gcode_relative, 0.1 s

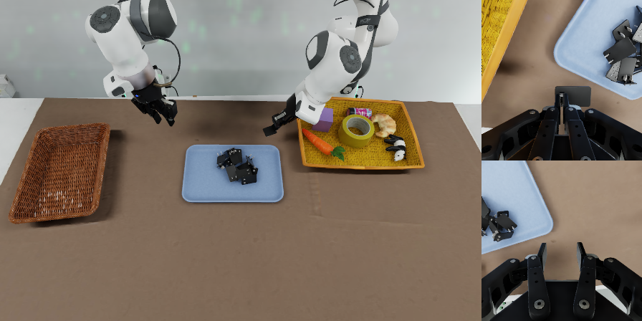R 373 -246 156, -4 21 -98, -38 -91 -18, 44. L 339 101 94, -17 -41 -89, 57 -79 25, 6. Camera 1033 -45 868, -58 3 -81, 2 100 2

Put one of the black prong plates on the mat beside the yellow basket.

T1 G91 G1 X1.5 Y-2.4 Z-0.6 A-0.2 B-0.2 C0.8 S44.5
T2 G91 G1 X-1.3 Y1.6 Z0.3 A-0.7 B0.3 C0.1 S0.1
